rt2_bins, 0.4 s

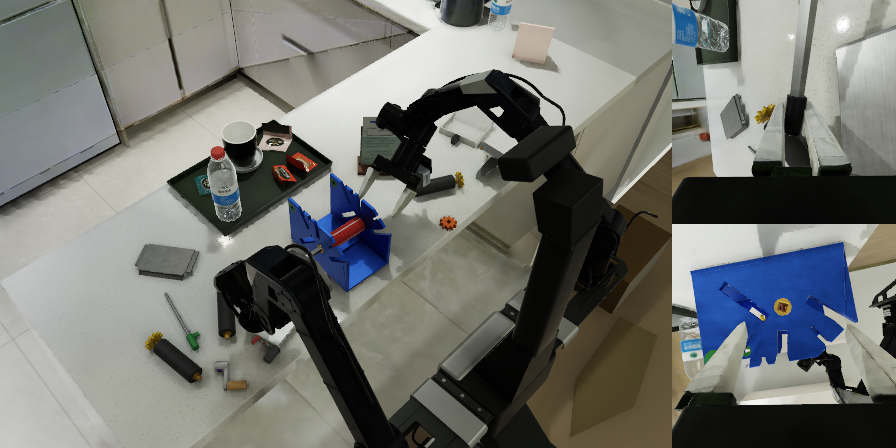R 405 -83 109, -7 74 -67, -99 5 16, 98. L 434 247 65, 61 -43 -66, -76 -11 -64, 19. Camera -235 649 1148, 48 -45 -75, -69 -73 0

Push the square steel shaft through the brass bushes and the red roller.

0 128 128 128 128 128 128 0 128 135 130 133 132 131 248
